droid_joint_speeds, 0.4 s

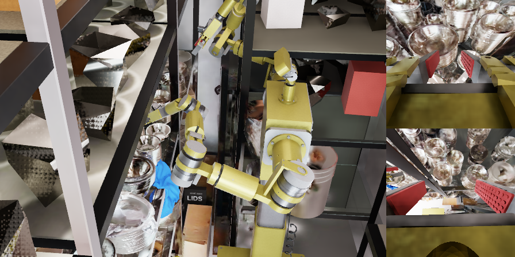R joints 7 68 -118 112 78 -143 -110, 418 -420 398, 56 1 -83, 0 -100 -1, 83. L joints -20 93 8 -81 -72 47 -55, 581 -101 194, 56 -54 -63, -70 -72 0, 42. Camera 164 1489 1263, 11 -82 -56, -99 -14 0

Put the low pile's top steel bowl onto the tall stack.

[0.00, 0.00, 0.00, 0.00, 0.00, 0.00, 0.00, 0.00, 0.26, 0.69, 0.19, 0.87, -0.25, -0.37, 0.52, 0.46]
